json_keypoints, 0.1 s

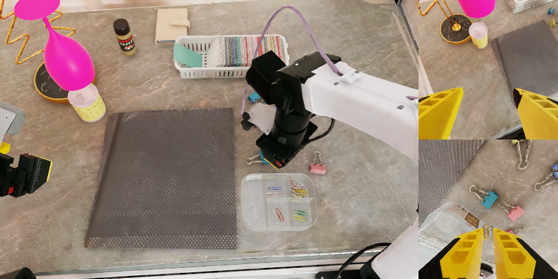R 254 -164 67, -5 -3 -100, 68 -74 -1, 14. L 235 304 166, 52 -25 -82, -42 -91 1, 79. Camera -21 -11 703, 45 -1 -89, -5 -100 -1
{"right": {"points": [260.7, -160.9, 186.5, 242.7, -151.8, 67.0, 265.9, -176.9, 66.5]}, "left": {"points": [172.5, 333.5, 263.9, 213.9, 258.8, 166.1, 255.7, 349.0, 165.4]}}

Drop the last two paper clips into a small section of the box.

{"right": {"points": [226.2, -183.8, 208.7, 216.8, -171.9, 88.7, 234.1, -196.7, 88.7]}, "left": {"points": [172.5, 333.6, 263.8, 213.7, 258.7, 165.9, 255.6, 349.2, 165.1]}}
